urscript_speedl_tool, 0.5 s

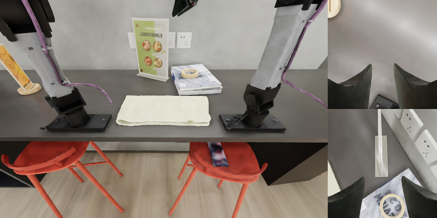R 56 14 689, -78 49 40, 46 0 89, 57. L -488 129 528, -30 79 54, 87 0 49, 33. Camera 343, 0 64 77, 100 0 0

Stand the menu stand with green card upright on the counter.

speedl(in_tool([0.000, -0.004, 0.106, 0.00, 0.00, 0.00]), a=5) # right
rq_move(139) # right
speedl(in_tool([0.000, 0.000, 0.000, 0.00, 0.00, 0.00]), a=5) # left
rq_move(158) # left
